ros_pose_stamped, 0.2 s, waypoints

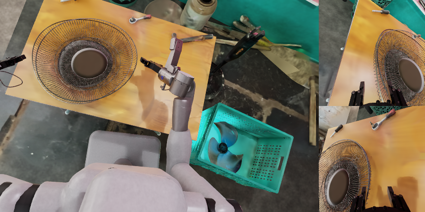R 521 -32 143, 53 48 -69, 7 -84 -54, 44. L 449 498 119, 69 -39 -61, 4 -82 57, 47. Camera 154 26 1039, 19 -15 -97, 11 -98 17
right_pose: {position: {x: 0.5213, y: -0.0318, z: 0.1427}, orientation: {x: -0.919, y: 0.046, z: -0.275, w: 0.277}}
right_gripper: {position: 0.0441}
left_pose: {position: {x: 0.4493, y: 0.4985, z: 0.1190}, orientation: {x: 0.887, y: 0.131, z: 0.350, w: 0.270}}
left_gripper: {position: 0.0468}

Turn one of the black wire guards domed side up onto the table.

right_pose: {position: {x: 0.5301, y: -0.0115, z: 0.1443}, orientation: {x: -0.929, y: 0.015, z: -0.251, w: 0.272}}
right_gripper: {position: 0.0436}
left_pose: {position: {x: 0.4500, y: 0.4985, z: 0.1187}, orientation: {x: 0.888, y: 0.132, z: 0.350, w: 0.269}}
left_gripper: {position: 0.0457}
